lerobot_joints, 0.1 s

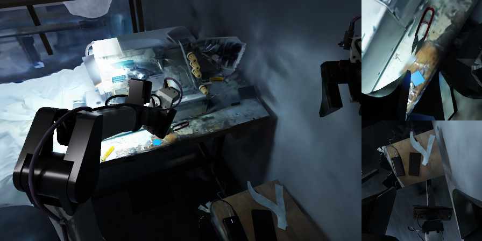R joints 15 87 112 -86 7 11, 284 -252 306, 49 0 -87, 2 -100 2, 87. L joints -11 101 64 -6 19 23, 436 181 83, 61 -45 -66, -64 -76 -7, 43. Camera -105 122 664, 70 0 -71, 0 -100 0
{"right_j1.pos": 14.7, "right_j2.pos": 86.9, "right_j3.pos": 111.7, "right_j4.pos": -86.3, "right_j5.pos": 7.4, "right_j6.pos": 11.2, "right_grip.pos": 100, "left_j1.pos": -11.3, "left_j2.pos": 101.3, "left_j3.pos": 63.7, "left_j4.pos": -6.0, "left_j5.pos": 18.6, "left_j6.pos": 22.6, "left_grip.pos": 49}

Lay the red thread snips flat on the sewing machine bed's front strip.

{"right_j1.pos": 14.7, "right_j2.pos": 86.9, "right_j3.pos": 111.7, "right_j4.pos": -86.3, "right_j5.pos": 7.4, "right_j6.pos": 11.2, "right_grip.pos": 100, "left_j1.pos": -12.1, "left_j2.pos": 107.7, "left_j3.pos": 65.5, "left_j4.pos": 3.4, "left_j5.pos": 23.8, "left_j6.pos": 26.7, "left_grip.pos": 49}
